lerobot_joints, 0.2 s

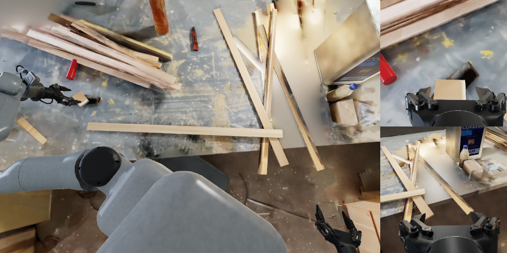R joints 42 -55 -65 123 54 -34 -51, 294 -469 245, 76 27 -59, 34 -94 0, 89. L joints 157 -39 -106 -81 -39 15 58, 111 718 84, 41 -8 -91, -20 -98 0, 89. Camera 111 12 972, 21 14 -97, 56 -83 0
{"right_j1.pos": 42.1, "right_j2.pos": -55.2, "right_j3.pos": -64.9, "right_j4.pos": 122.8, "right_j5.pos": 54.3, "right_j6.pos": -33.6, "right_j7.pos": -50.8, "right_grip.pos": 100, "left_j1.pos": 156.8, "left_j2.pos": -38.7, "left_j3.pos": -105.7, "left_j4.pos": -80.7, "left_j5.pos": -39.4, "left_j6.pos": 14.9, "left_j7.pos": 58.5, "left_grip.pos": 100}

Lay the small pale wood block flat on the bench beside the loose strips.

{"right_j1.pos": 42.1, "right_j2.pos": -55.2, "right_j3.pos": -64.9, "right_j4.pos": 122.8, "right_j5.pos": 54.3, "right_j6.pos": -33.6, "right_j7.pos": -50.8, "right_grip.pos": 100, "left_j1.pos": 156.3, "left_j2.pos": -38.1, "left_j3.pos": -104.2, "left_j4.pos": -80.0, "left_j5.pos": -39.5, "left_j6.pos": 13.8, "left_j7.pos": 57.9, "left_grip.pos": 100}
